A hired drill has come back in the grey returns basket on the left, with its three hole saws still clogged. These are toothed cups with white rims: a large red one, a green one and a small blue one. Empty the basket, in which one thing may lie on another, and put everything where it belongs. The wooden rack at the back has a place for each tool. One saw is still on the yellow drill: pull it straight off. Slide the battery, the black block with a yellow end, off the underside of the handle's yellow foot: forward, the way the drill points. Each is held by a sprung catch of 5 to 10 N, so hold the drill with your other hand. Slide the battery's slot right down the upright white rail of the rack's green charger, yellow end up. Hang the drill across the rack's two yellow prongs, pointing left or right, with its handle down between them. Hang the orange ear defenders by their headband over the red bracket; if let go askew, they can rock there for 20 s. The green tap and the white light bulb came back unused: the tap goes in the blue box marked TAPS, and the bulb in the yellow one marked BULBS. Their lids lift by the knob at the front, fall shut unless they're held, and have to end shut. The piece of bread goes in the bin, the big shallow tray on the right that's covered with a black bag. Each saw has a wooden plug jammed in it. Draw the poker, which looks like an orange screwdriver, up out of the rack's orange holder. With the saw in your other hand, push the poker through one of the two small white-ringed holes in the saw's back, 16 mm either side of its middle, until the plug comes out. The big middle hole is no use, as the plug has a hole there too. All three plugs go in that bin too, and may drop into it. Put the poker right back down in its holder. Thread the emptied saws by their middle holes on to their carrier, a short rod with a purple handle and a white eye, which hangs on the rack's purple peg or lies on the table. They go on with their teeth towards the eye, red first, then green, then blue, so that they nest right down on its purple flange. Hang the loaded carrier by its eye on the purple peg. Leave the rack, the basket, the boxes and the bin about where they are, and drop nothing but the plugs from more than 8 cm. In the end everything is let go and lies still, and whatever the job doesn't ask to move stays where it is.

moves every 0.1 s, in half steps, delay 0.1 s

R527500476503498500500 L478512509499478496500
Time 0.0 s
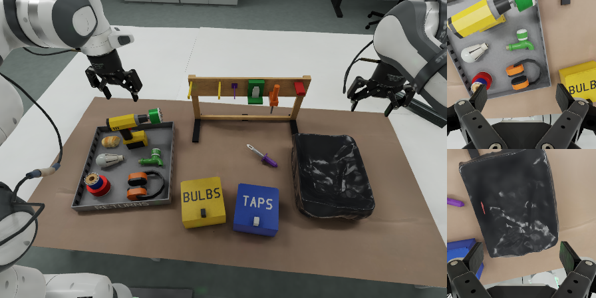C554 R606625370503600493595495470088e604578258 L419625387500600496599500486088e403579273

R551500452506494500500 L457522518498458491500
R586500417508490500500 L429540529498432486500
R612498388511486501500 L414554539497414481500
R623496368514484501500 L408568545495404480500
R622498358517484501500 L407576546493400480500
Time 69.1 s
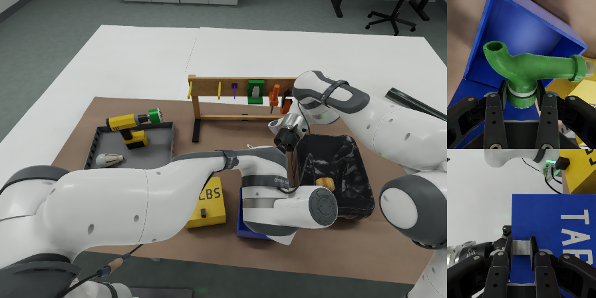C554 R531661337447525419501596529023e598597291 L531683322482592536409499459040e431584272

L492494500
L492494500
L492494500
L492496500
L493498498
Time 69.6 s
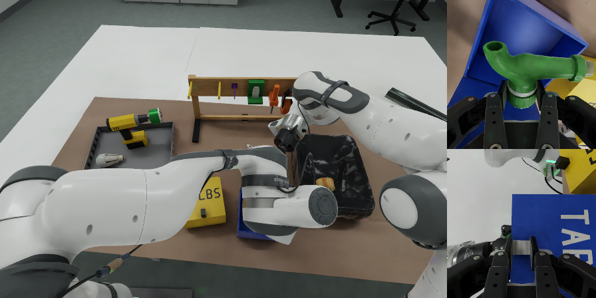C554 R531661337447525419501596529023e598597291 L530682322483592536409499459040e431584271

L493502498
L494502497
L496502498
hold
hold
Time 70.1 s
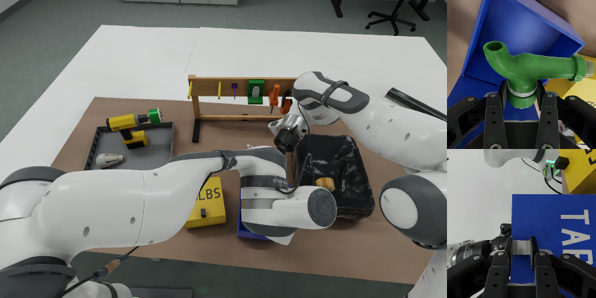C554 R531661337447525419501596529023e598597291 L529682322482591537409499459040e430584271

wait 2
L500510506
L499520511503498500490
L496534520
L497548524503496500490
L503566521
L510580518
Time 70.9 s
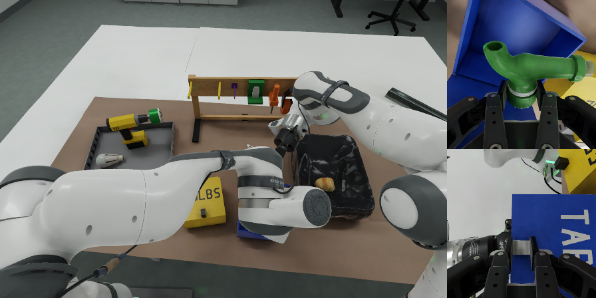C554 R531661337447525419501596529023e598597291 L526686325480590538409498458040e431584272

L518594514
L522602510
L522600507
L522594504
L523576501
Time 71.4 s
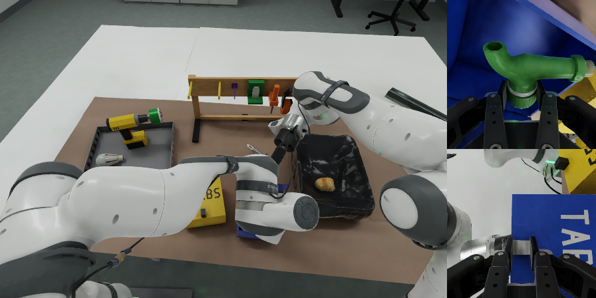C554 R531661337447525419501596529023e598597291 L525700327480590538409498458040e434587276

L523562501
L523546501
L521536500
L520528501
L520522501
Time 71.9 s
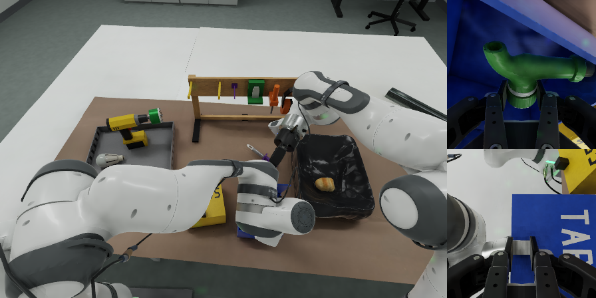C554 R531661337447525419501596529023e598597291 L526706327480590538409497458040e437589278

L520522501
L520522501
L517520501500496497514
L514514501500498497514
L513506502499498499514
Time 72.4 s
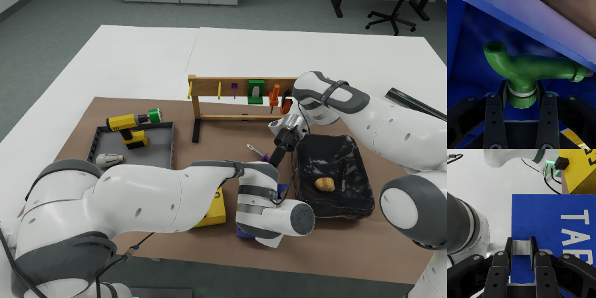C554 R531661337447525419501596529023e598597291 L527709326481590538410499457046e438590279

L510500505500500500508
L506498503
hold
hold
L494498500
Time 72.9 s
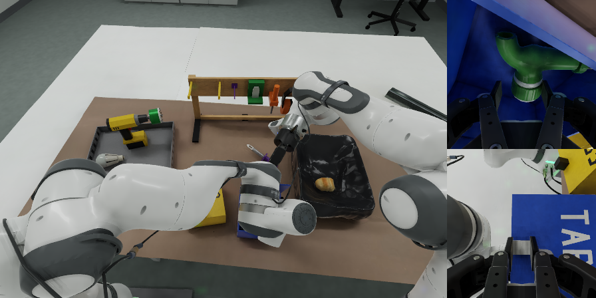C554 R531661337447525419501596529023e598597291 L529709327481591538410500457054e439591280

L494498500
L494498500
L497498500
hold
hold
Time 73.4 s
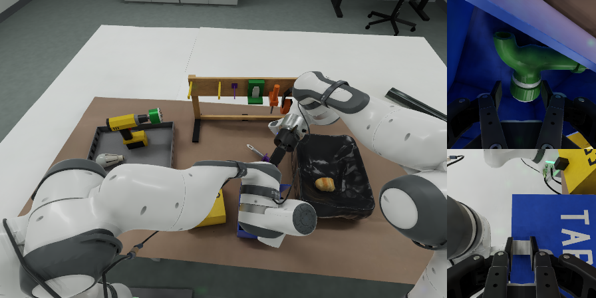C554 R531661337447525419501596529023e598597291 L528709327481590538410499457054e439590279

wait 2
L499478499
L499456499
L497422494
L494394487
L486370470
L480358456
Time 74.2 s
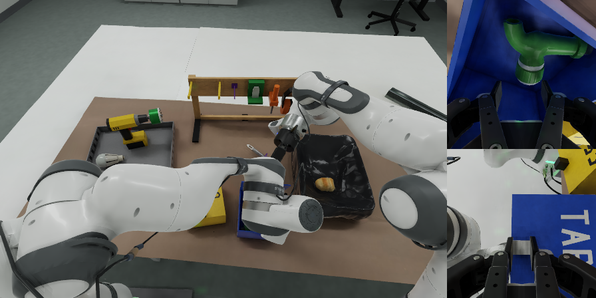C554 R531661337447525419501596529023e598597291 L530698328480590539410499456054e436588276

L454364449
L432376445
L389406455
L353432463
L322454472
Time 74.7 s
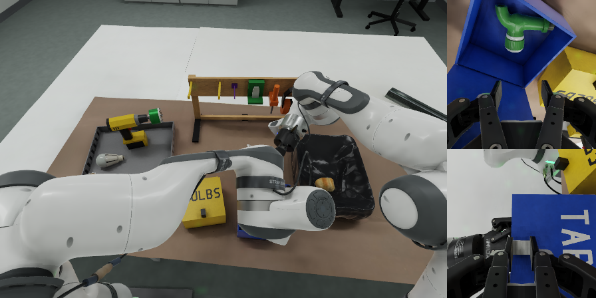C554 R531661337447525419501596529023e598597291 L522676321480590539410499456054e423581264

L303464478
L305472484497496494531
L310476486499490490531
R501500499503500500490 L329490501500466482530e378510373
R502500496 L346504512499446474517e406516393
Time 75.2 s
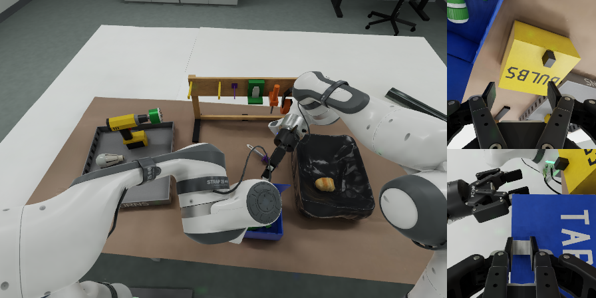C554 R531661337447525419501596529023e598597291 L491669320477590536414498449082e403577248

R501502489510500499490 L364516528499426469500
R500502482516500499490 L378524538499410463500
R499506472524502497490 L387528539501400462500
R501512462531500496490 L390530540502396463500
R503518449540500494490 L390528540503392465500
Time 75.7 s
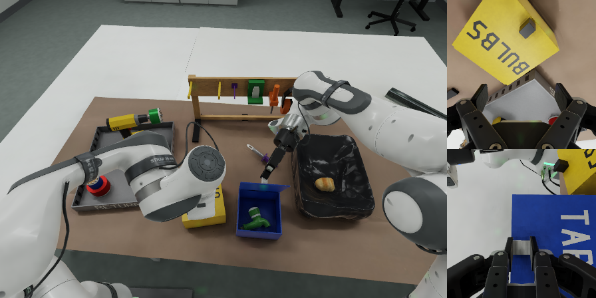C554 R530661336446530421501594535023e598593286 L468671329478595522454510412085e395578238

R505522439546498494490 L390526540503390465500
R506530432553498493490 L389524541505386466500
R507536427556498493490 L386522541504382469500
R510544424563498492490 L386522541504380472500
R510550421566498492490 L389522541506378473500
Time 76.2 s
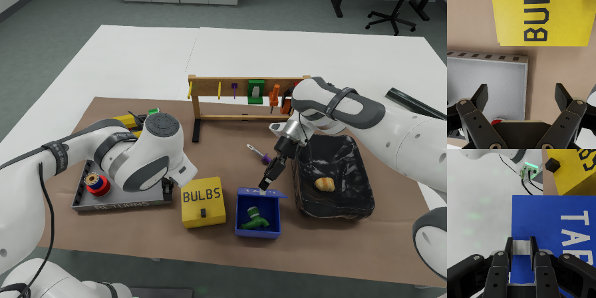C554 R528664327446552433502580560023e597583267 L447675340483598507527512405085e396579237

R513558421569498489490 L390522542504378475500
R514564423570498488490 L394524544505376476500
R516568429570498488490 L394526547504376478500
R518570433570498488490 L398530551501376480500
R516568443567500491490 L401534554500376482500
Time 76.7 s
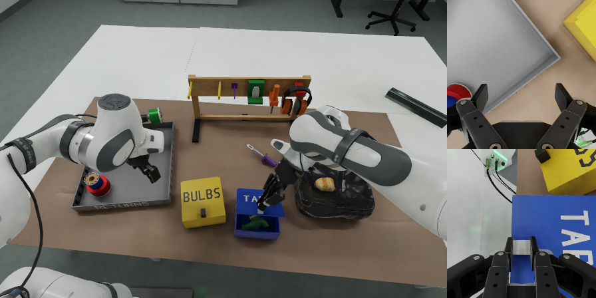C554 R527674316449576459505550587023e598576240 L425676349493600500588507453085e399578238

R515568448563500492490 L404534557498376483500
R516564458557500492490 L408530562498378483500
R517562466553500493490 L410528565497380484500
R517556474547500493490 L412526566497382484500
R517552480541500492490 L412526566495384486500
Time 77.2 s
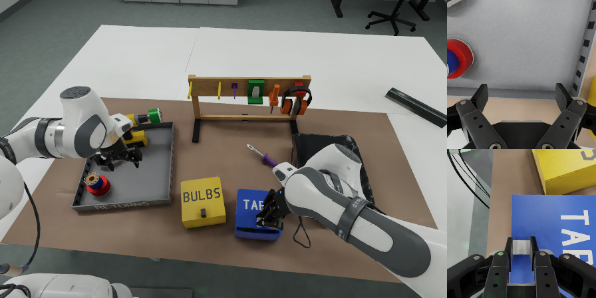C554 R527685309451586488507517598023e600578218 L405681359502600497596499529085e402577247

R515544484534500493490 L412524566496388487500
R515538487529498493490 L413524565495390488500
R516528491522498494490 L413524565495390488500
R515522492514498495490 L415522564496390487500
R510516499510500496490 L413522565496390487500
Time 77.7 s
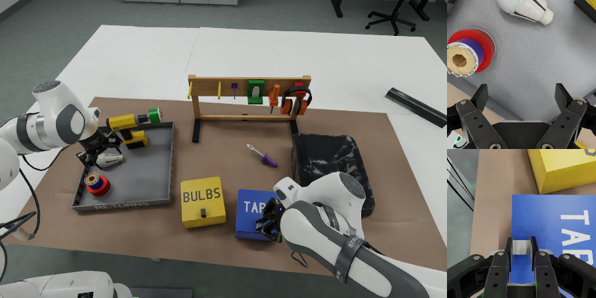C554 R527690308452588502507502600023e602579211 L387684369509600498554497584085e400577259

R507512505507502496490 L412522563496390487500
R504512510507502496490 L412522563495392488500
R501510516507504496490 L415522564495396488500
R497510521507506496490 L428520557496412490500
R493510525504506496490 L441516551499426490500
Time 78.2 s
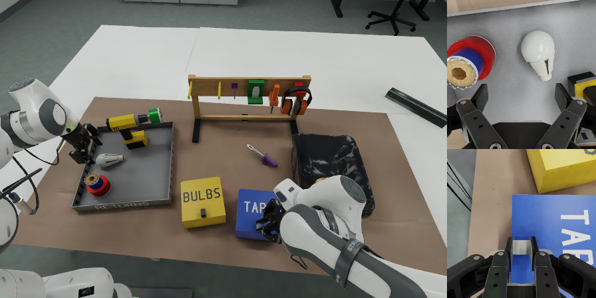C554 R527691308452588504508500600023e602580210 L370687378514599501491500600085e397578269

R489508529504508496490 L466512536500450492500
R487508533504508496490e472494525 L483508523502470493500
R487508530504506496490 L495504515503484494500
R489508529504504496490 L499502511504490496500
R492508526504504496490 L500500508504492496500
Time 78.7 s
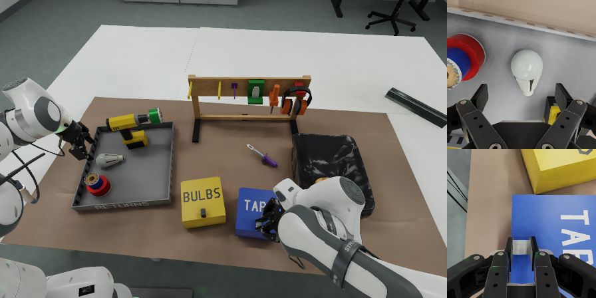C554 R527691309452588505511500599023e601580211 L365688381515599503473502596085e395579274

R490508525 L500502508504492496500
R492508524 L500502506503494497500
R492508524 L498504504
R492508521 L501504501
R495508515 L503504500
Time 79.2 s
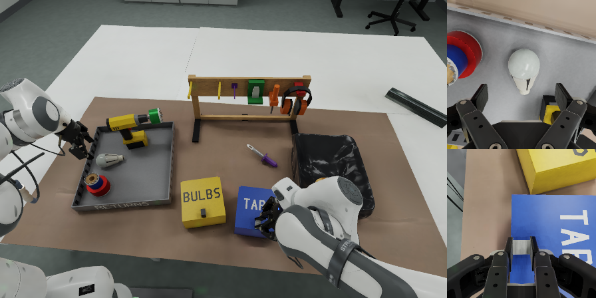C554 R526691311453588508512498599023e600579211 L365688382516599505470501595085e394579275

R498508507
R503508500
R504508496
R506508492
R506508492
